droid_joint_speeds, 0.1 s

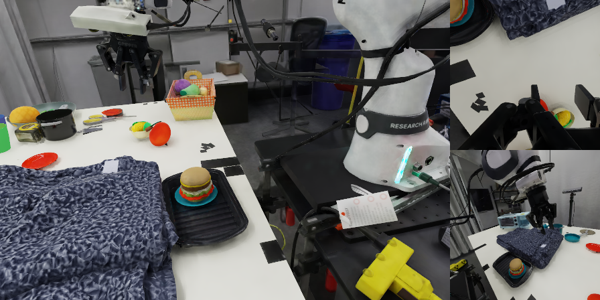R joints 63 27 -86 -134 34 142 64, 497 -229 241, 12 -17 -98, 93 -32 17, 44. Camera 416 467 416, -16 -87 -46, -98 20 -5

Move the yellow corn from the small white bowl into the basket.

[-0.98, 0.59, 0.46, 0.85, 0.20, -0.39, 0.29, 0.49]
